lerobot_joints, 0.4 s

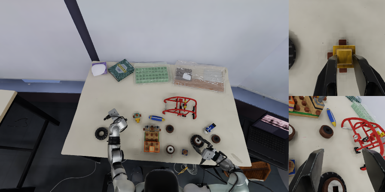R joints -73 -96 128 14 47 -72 3, 260 -228 134, 66 69 -30, 71 -43 56, 51. L joints -61 35 -1 38 -88 55 73, 393 255 63, 40 29 -87, 62 -78 3, 19. Camera 71 60 1021, 48 2 -88, 4 -100 0
{"right_j1.pos": -72.6, "right_j2.pos": -95.8, "right_j3.pos": 128.1, "right_j4.pos": 14.3, "right_j5.pos": 47.2, "right_j6.pos": -72.4, "right_j7.pos": 3.2, "right_grip.pos": 63, "left_j1.pos": -61.1, "left_j2.pos": 34.5, "left_j3.pos": -1.5, "left_j4.pos": 37.5, "left_j5.pos": -87.6, "left_j6.pos": 54.8, "left_j7.pos": 72.8, "left_grip.pos": 24}

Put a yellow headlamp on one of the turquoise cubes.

{"right_j1.pos": -72.6, "right_j2.pos": -95.8, "right_j3.pos": 128.1, "right_j4.pos": 14.3, "right_j5.pos": 47.2, "right_j6.pos": -72.4, "right_j7.pos": 3.2, "right_grip.pos": 63, "left_j1.pos": -60.4, "left_j2.pos": 34.4, "left_j3.pos": -1.5, "left_j4.pos": 37.3, "left_j5.pos": -87.5, "left_j6.pos": 54.7, "left_j7.pos": 72.5, "left_grip.pos": 44}
